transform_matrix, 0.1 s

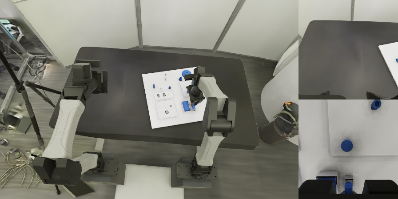R 359 -254 39, 14 2 -99, 21 -98 1, 11. L 337 249 233, 75 0 -66, -1 -100 -1, 73. Camera -95 -15 934, 47 2 -88, 5 -100 0
right matrix: 0.968 0.207 0.143 0.359 0.206 -0.978 0.024 -0.254 0.145 0.006 -0.989 0.039; gripper: 0.011
left matrix: 0.662 -0.006 0.749 0.337 -0.011 -1.000 0.001 0.249 0.749 -0.008 -0.662 0.233; gripper: 0.073

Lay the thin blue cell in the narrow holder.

right matrix: 0.971 0.202 0.125 0.354 0.201 -0.979 0.022 -0.255 0.127 0.004 -0.992 0.032; gripper: 0.006
left matrix: 0.664 -0.007 0.748 0.337 -0.011 -1.000 0.001 0.249 0.748 -0.008 -0.664 0.232
